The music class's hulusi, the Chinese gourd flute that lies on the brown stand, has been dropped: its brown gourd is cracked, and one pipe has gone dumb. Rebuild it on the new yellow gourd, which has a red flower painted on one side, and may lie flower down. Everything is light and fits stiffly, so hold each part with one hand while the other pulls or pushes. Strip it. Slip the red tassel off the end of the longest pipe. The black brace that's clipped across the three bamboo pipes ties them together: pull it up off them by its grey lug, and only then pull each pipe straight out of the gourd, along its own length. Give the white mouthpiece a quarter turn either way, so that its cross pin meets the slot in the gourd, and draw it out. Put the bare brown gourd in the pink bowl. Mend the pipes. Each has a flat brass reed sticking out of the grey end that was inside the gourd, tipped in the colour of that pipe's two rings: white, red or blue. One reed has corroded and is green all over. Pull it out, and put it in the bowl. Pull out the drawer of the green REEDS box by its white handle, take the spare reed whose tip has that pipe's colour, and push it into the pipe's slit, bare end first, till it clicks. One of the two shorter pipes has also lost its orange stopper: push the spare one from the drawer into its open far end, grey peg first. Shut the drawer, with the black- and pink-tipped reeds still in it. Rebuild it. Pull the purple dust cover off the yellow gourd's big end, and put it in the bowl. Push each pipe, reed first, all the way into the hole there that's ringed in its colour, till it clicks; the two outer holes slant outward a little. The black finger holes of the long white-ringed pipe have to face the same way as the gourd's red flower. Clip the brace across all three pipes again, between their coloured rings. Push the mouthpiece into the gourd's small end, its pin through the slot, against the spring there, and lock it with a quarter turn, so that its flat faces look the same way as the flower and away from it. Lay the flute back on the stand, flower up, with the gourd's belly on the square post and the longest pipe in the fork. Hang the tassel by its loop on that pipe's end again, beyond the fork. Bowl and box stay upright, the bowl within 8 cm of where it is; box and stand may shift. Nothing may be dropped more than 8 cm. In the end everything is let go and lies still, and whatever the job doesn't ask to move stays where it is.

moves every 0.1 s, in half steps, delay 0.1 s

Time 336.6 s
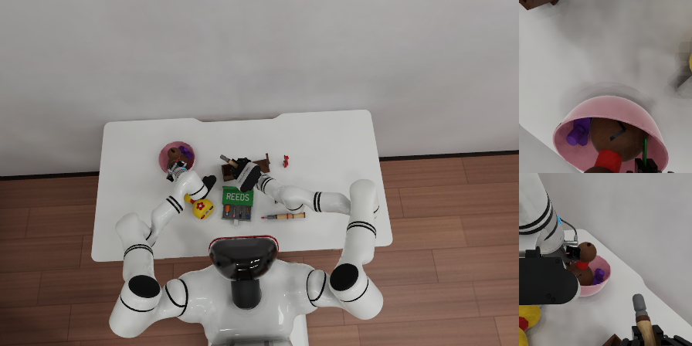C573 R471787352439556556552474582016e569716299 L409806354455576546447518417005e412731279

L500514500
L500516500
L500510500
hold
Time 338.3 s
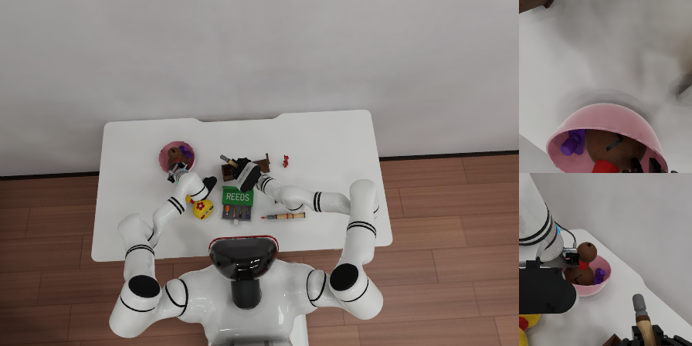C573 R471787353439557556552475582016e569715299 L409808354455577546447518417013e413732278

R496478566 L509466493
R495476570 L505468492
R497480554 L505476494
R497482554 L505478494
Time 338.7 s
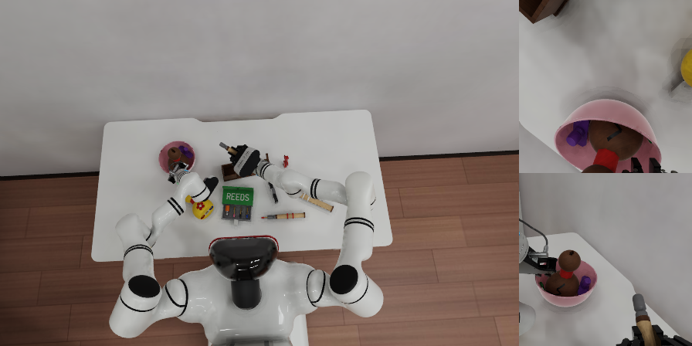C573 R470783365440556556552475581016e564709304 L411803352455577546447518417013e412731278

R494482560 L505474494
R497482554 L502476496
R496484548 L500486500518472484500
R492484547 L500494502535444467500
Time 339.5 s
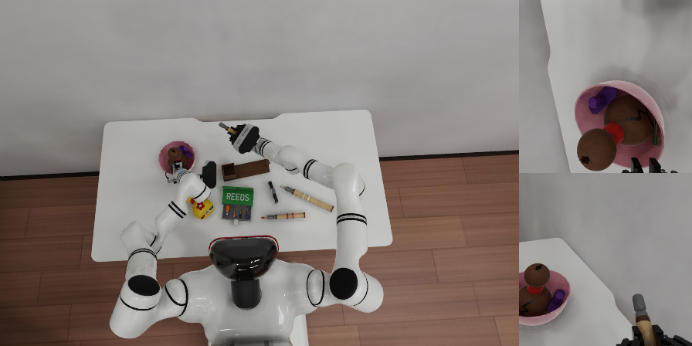C573 R469778381440556556552474581016e556702308 L412799351454576546504553415013e415736274

L500498500538440463500
R496500498 L502500500538438461500
L527504486519458470500
L553512469500482478500e513498507
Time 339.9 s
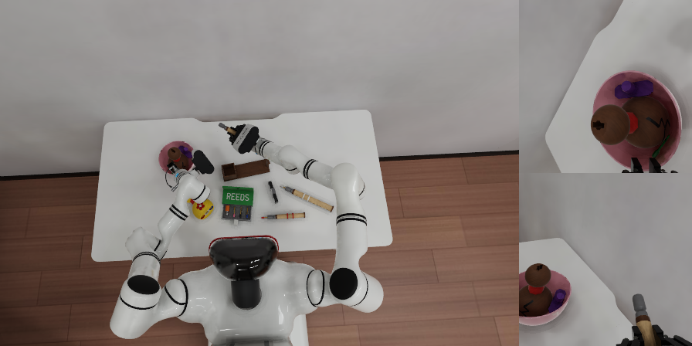C573 R469778381440556556552474582016e555702308 L412799350455577545553564444013e418739271

L542508476497492488500e497490514
L536502479497494492500
L547506470497488486500
L563510466496486480500
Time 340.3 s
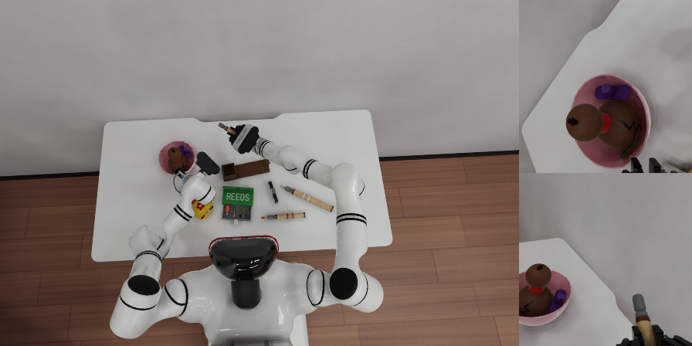C573 R469778381439556556552474582016e555702308 L422801344460582540565557449013e420739272

L563510466494486481500e511492515
L561510466494486481500e506488519
L555508467495488486500
L557508465496486484500
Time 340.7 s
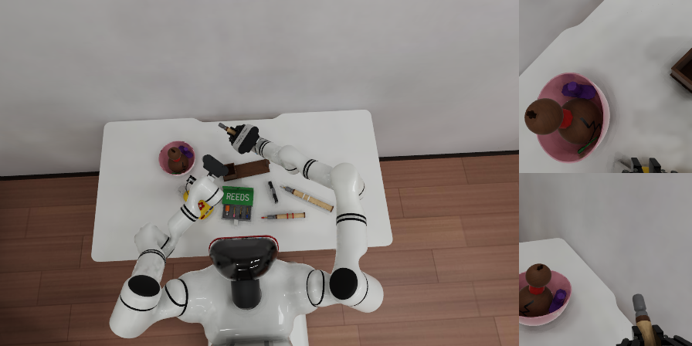C573 R469778381439556556552474582016e555702308 L435804337468589532577544455013e424738274

L566510464494486481500e515494511
L562510464494484483500e509490515
L555508467493488487500
L557510465491486485500
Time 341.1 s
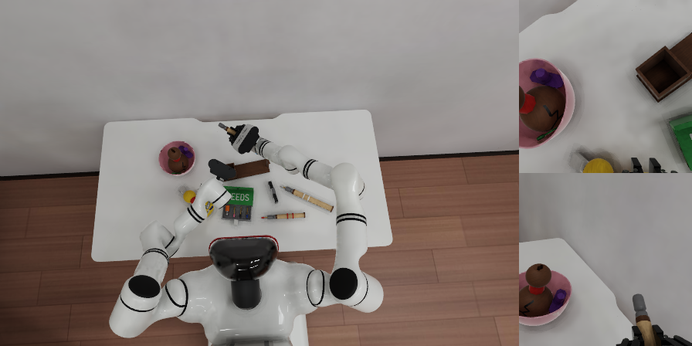C573 R469778381439556556552474582016e555702308 L448807329476594525587532463013e428738274

L560512463492484483500
L560512463491484485500e511492511
L560512461491484485500e506488517
L555508469493488487500
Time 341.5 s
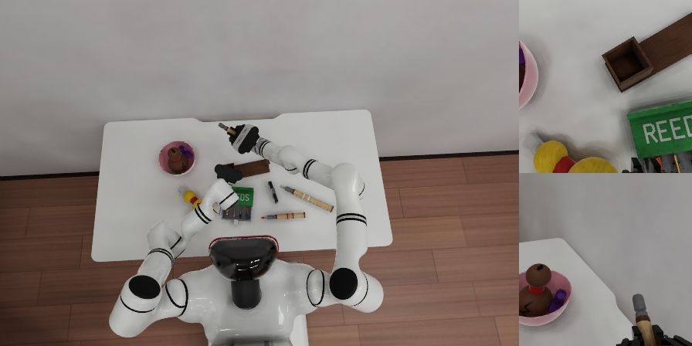C573 R469778381439556556552474582016e555702308 L461809321485598517594519473013e432738275

L557510467491486487500
L559510465491486487500
L549508472493488489500
L536508479495492491500
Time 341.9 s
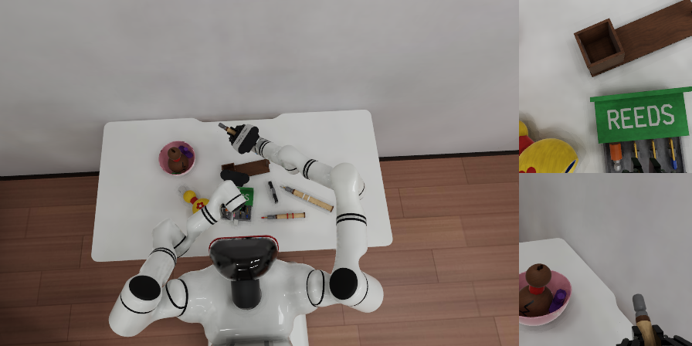C573 R469778381439556556552474582016e555702308 L473812314493599510598508483013e435738276

L530506485495494493500
L523504486494494495500e499488516
L519502490496496496500
L510502497500496498500
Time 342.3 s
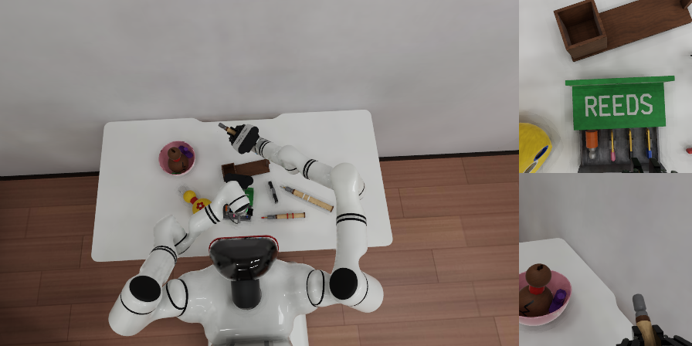C573 R469778381439556556552474582016e555702308 L480813309498600505599503488013e436736278

L511502495498496498500
L513504493498498498500e490484521
L513502495498496498500e485478527
L504500500500498498500
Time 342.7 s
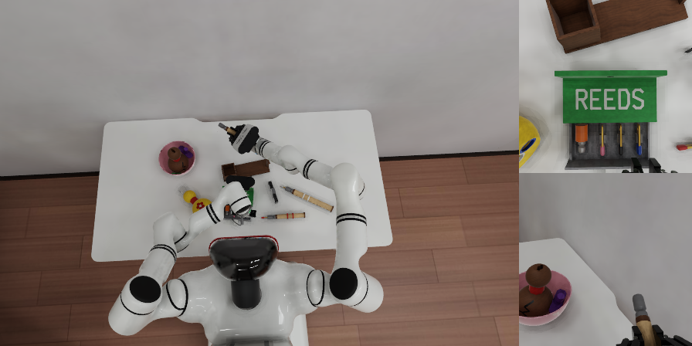C573 R469778381439556556552474582016e555702308 L483814308500600503600500491013e436735279

L506500499
hold
Le495488514
Le495488514
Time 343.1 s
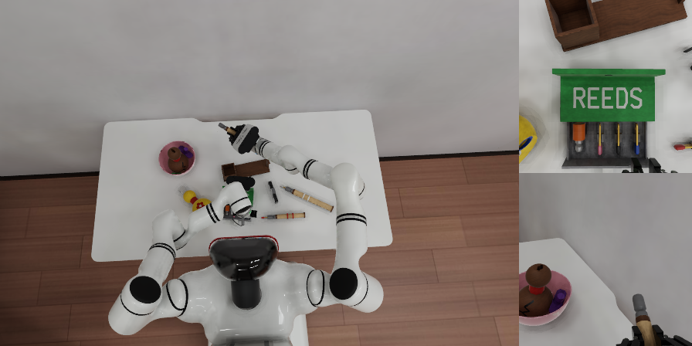C573 R469778381439556556552474582016e555702308 L484814307501600503600499492013e435734281

L495498508
L498500504
L498500504
hold
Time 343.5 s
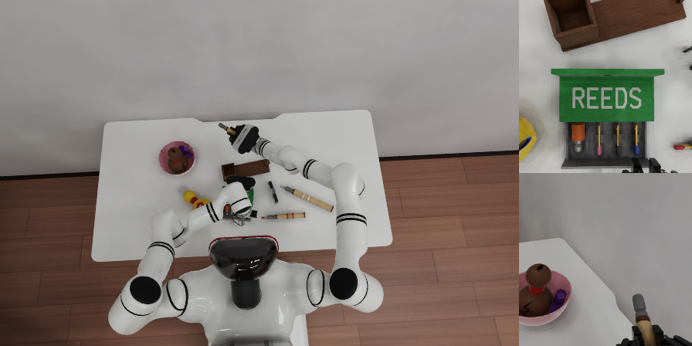C573 R469778381439556556552474582016e555702308 L484814307501600503600499492013e434733282

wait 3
L500514500498498500500
L502530500498496498500
L502522498
L502520498e491486515
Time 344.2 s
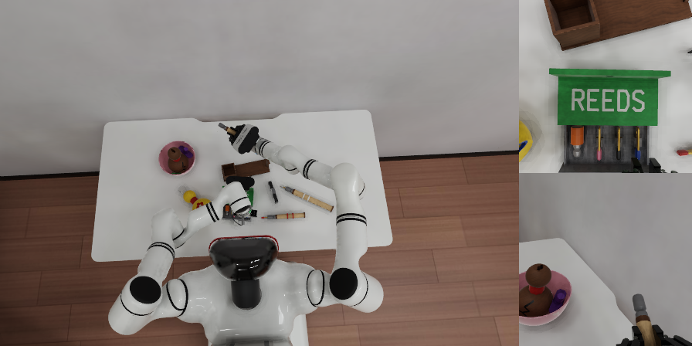C573 R469778381439556556552474582016e555702308 L484817308502600503600498493013e434733282

L502522500e490482519
L495522506502500500500
L498512502
L498512498
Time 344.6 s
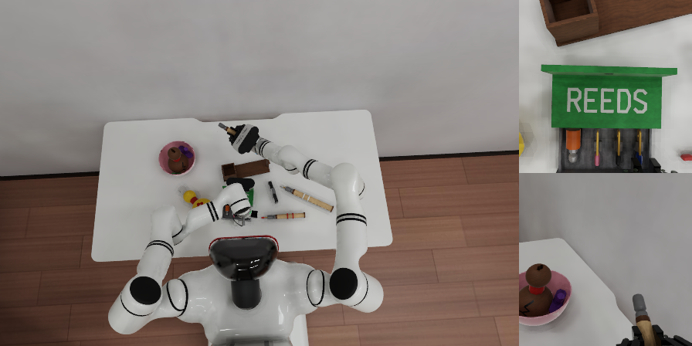C573 R469778381439556556552474582016e555702308 L484821308503600503600497494013e433731284

L500514498e499486514
L500516498e498482518
L495514506
L498514502
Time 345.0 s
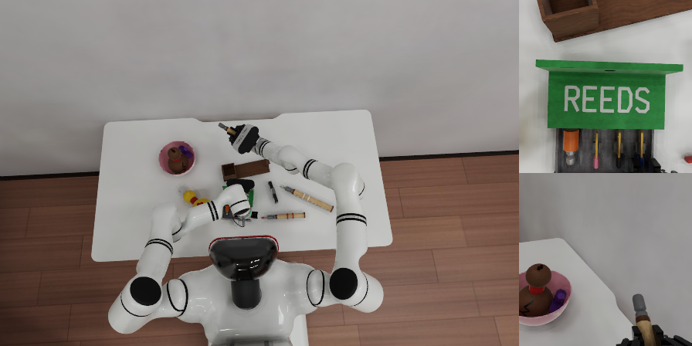C573 R469778381439556556552474582016e555702308 L484823308503600503600497494013e433729285

L500510500
L500506498e501494506
L498504498
hold
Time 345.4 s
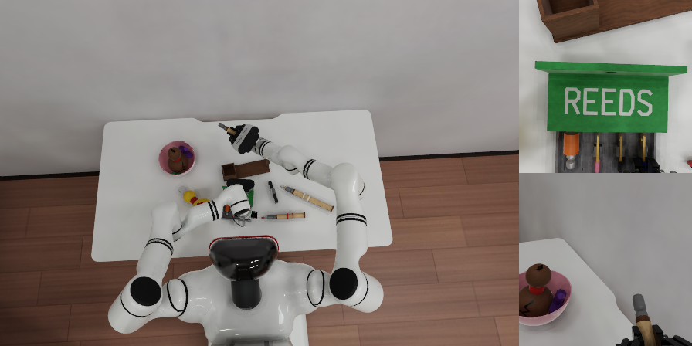C573 R469778381439556556552474582016e555702308 L484824308503600503600497494010e433729286

L498502498500500500489
L498502498500500500489
L498502498500500502495
L498502498500500502495
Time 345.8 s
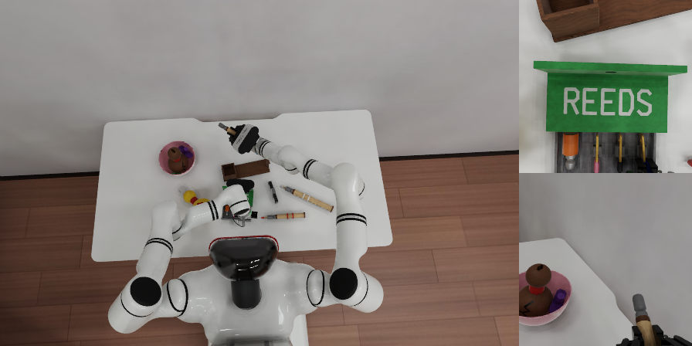C573 R469778381439556556552474582016e555702308 L484825308503600503600497494005e433728286

L498502498500500500495
hold
hold
hold
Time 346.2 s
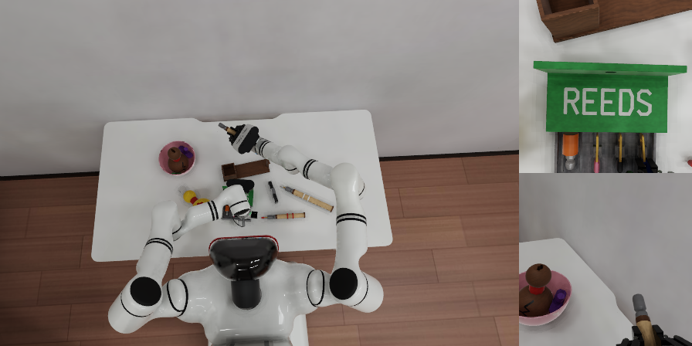C573 R469778381439556556552474582016e555702308 L484825308503600503600497494005e433728286

hold
R504504480499492494490 L500480498
R506506462497482488490 L500458498
R509506451496474484490 L492444501502510500495
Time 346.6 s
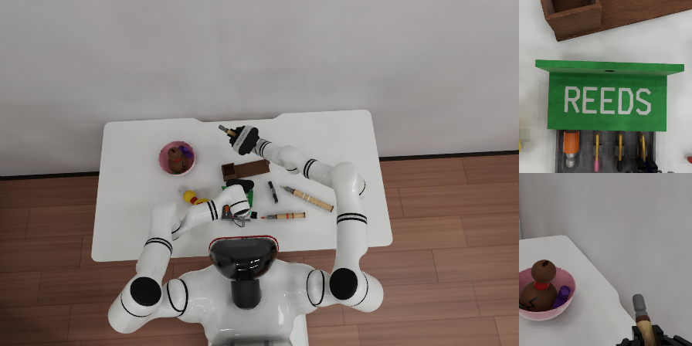C573 R469779378439559553548474584016e556699308 L484822307503600503600498494005e432727287

R511508445496470482490 L484444500504518498495e464466525
R513510443496470484490 L474454502508526499495e454466522
R512510441496468484490 L466464501510532501495
R512510441498466484490 L464470497510532501495
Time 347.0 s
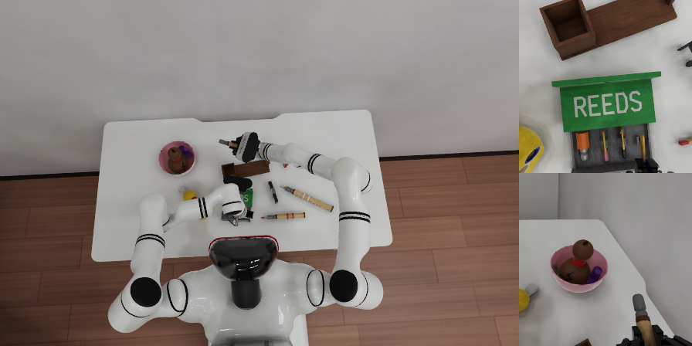C573 R471781367437568537526473593016e556691309 L480812308504600506598497479005e425722291

R512508441497466486490 L462470498510532501495
R512508441495468486490 L462470498510534501495
R513508443495468487490 L462470498510534501495
R513506445495468489490 L464470499510532501495
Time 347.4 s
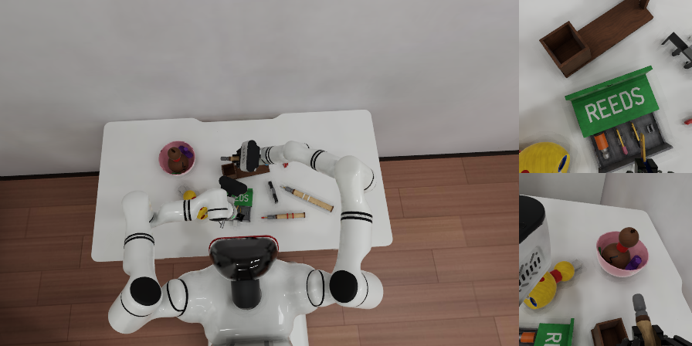C573 R473783353437575519499475597016e557688309 L472806307506599512590501456005e414717291

R511506447495468489490 L464470499510532501495
R509506445495468491490e506518499 L466470499510532503495
R509508443495468493490e508528499 L464470499510532503495
R511510443495466493490 L466468499512532503495
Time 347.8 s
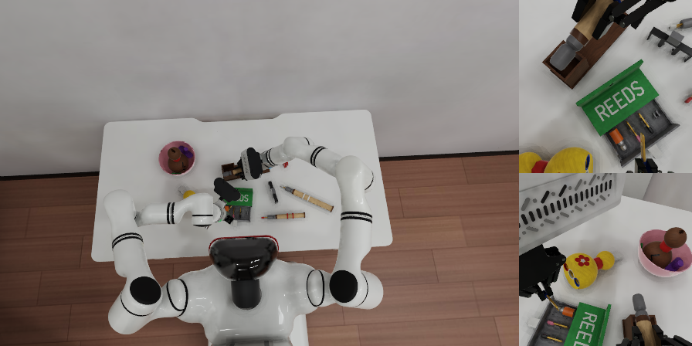C573 R476785341441580501474479594016e557689309 L464800307508598518576506436005e405711290

R509508445494468495490 L466470499512528503495
R503504466496482498490 L482482498506518503495
R503504472496486498490 L496490504502508500495
R505504470496482498490e498528498 L503490506502508500495
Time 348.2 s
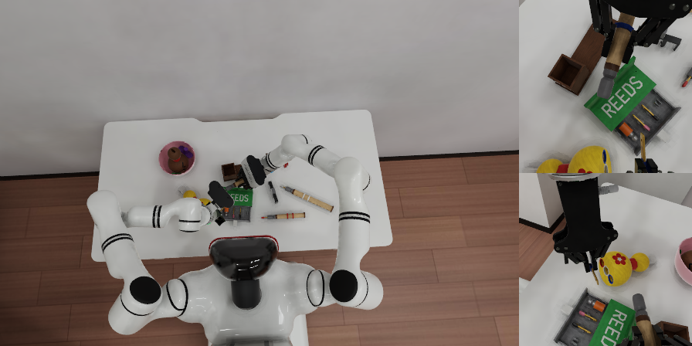C573 R477787332444582488457484589016e556692309 L459795307509597522564511424005e399706289

R505504468496482498490e498532496 L505488509504506500495
R502502478496486500490 L507490509502506500495
R502502482498488500490 L503494506
R501502486498492500490 L501496506
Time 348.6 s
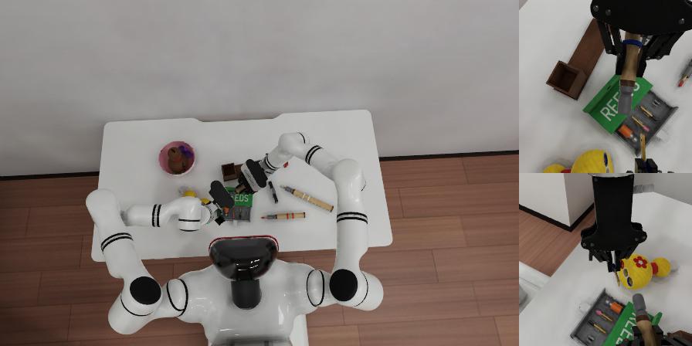C573 R478788326447582479446487583016e554696309 L459794307509597522561512422005e399705290

R501500486498492500490 L502498504
R501500486498492500490 L502498504
R501500486498492500490 L502498504
R501502486498492500490
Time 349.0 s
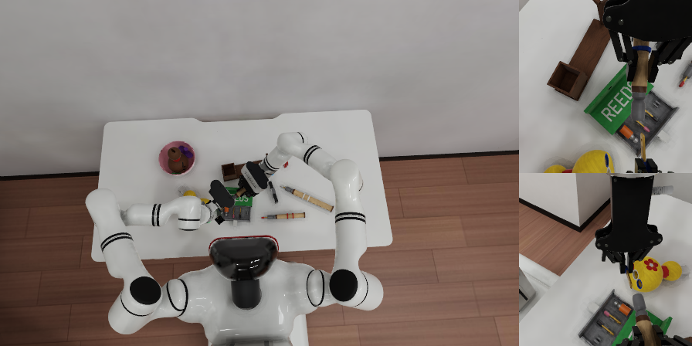C573 R479788323449582475441488580016e553697309 L459794308509597523561512422005e399704290

R499500492e500512498
Re504510498
hold
hold
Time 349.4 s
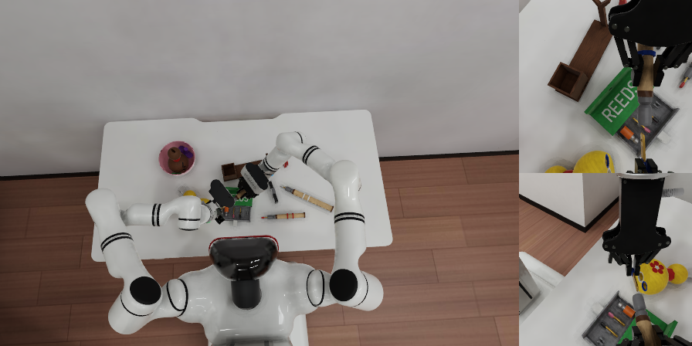C573 R479788322450582473439488578016e553698309 L460793308509597523561512422005e399704290

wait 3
L506498503
L512496505
L514496505
L512498505
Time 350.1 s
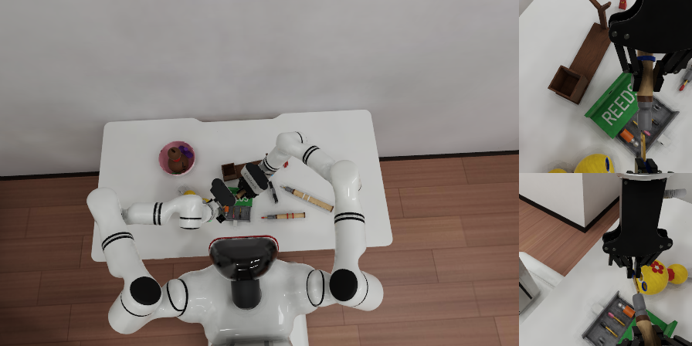C573 R479788322450582473439488578016e553699309 L461793309510597523561513422005e400704291

L511498507
L513498507
L517496512
L521494514504502496495
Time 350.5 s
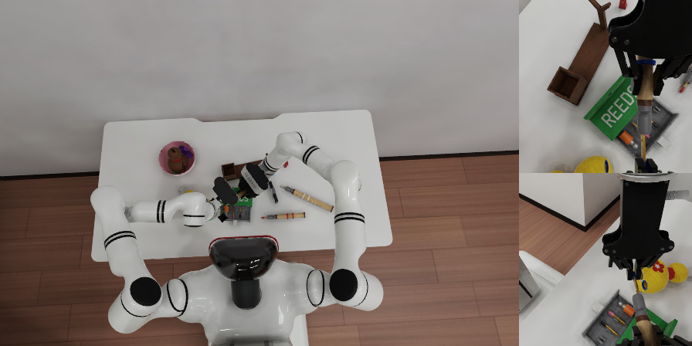C573 R480788322450583473439488578016e553699309 L462793310508597522561512422005e402704292

R496498498 L517494512504502496495
R496498496 L521492512505502494495
R494498495 L525492514505502494495
R494498495 L525492514505502494495
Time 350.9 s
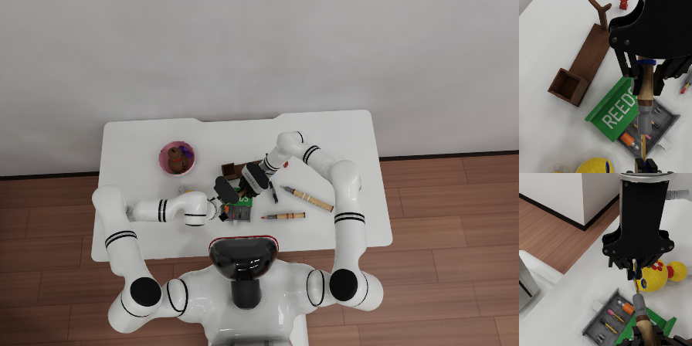C573 R480788323450583474439488578016e553699309 L462793310508597522561513422005e403704292

R493498493 L523492512503502494495
R493498491 L523492510503502494495
R493498491 L523492510505502494495
R493498491 L523490510505502494495
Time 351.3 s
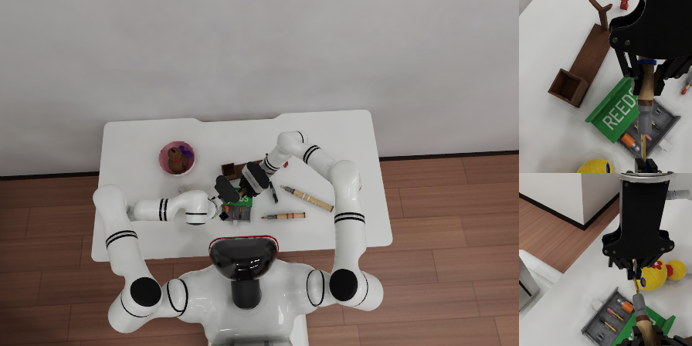C573 R480789323451583474439488579016e553699309 L463793311507597522561513422005e403704293

R491498491 L521490510505502494495
R491498491 L521492510505502494495
R491498491 L521492510505504494495
R491498491 L521492510505504494495
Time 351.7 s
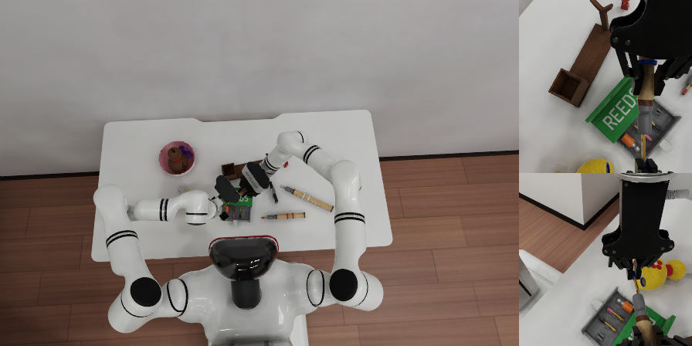C573 R480789323451583474439488579016e553699309 L463793311507597522561513422005e404704293

R491498489 L521492510505502494495
R491496489 L521492510505502494495
R491496489 L521492510505504494495
R493496489 L523492510505504494495
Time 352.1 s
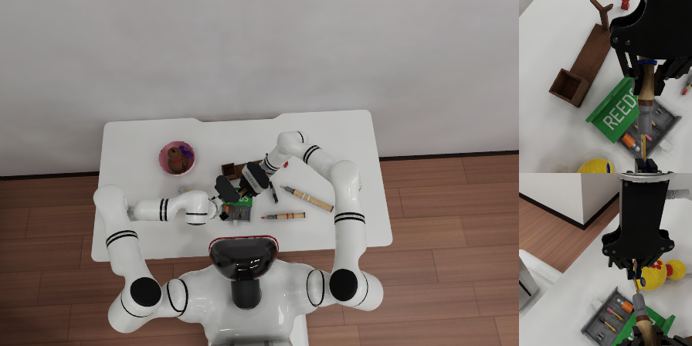C573 R480789323451583474439488579016e553698309 L463793311507597522561513422005e403704293

R491498489 L521492510503502492495
R491498489 L510496501503502492495
R491498491 L501498494505502494495
R493498491 L499498492
